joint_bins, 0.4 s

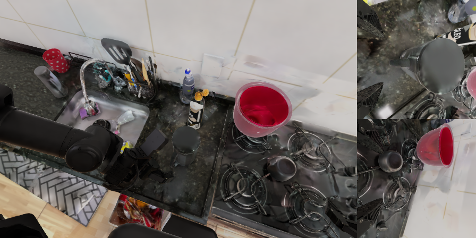R joints 7 -10 -46 -130 27 49 86, 378 -456 193, 77 27 -58, 36 -93 4, 95. L joints 72 118 45 -143 114 17 48, 317 115 113, 39 -28 -88, -52 -85 4, 95. Camera 163 8 815, 44 14 -89, 31 -95 0

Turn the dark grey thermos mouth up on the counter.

128 128 128 128 128 128 128 255 131 148 127 131 145 122 143 255
